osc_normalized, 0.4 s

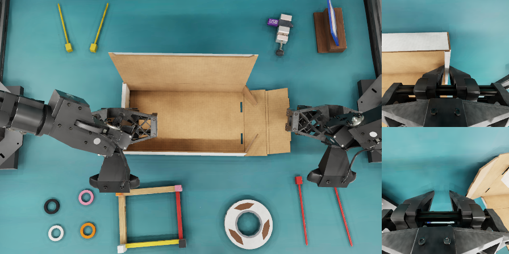R 10 -257 22, 34 9 -94, 4 99 10, 37. L 12 147 40, 38 5 -92, 2 100 6, 8. Camera -166 4 766, 21 0 -98, -2 -100 0

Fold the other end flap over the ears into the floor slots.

[-0.004, 0.157, 0.071, 0.170, -0.014, -0.013, -0.18, 0.002, 0.001, 0.000, 0.002, -0.001, 0.004, 1.00]
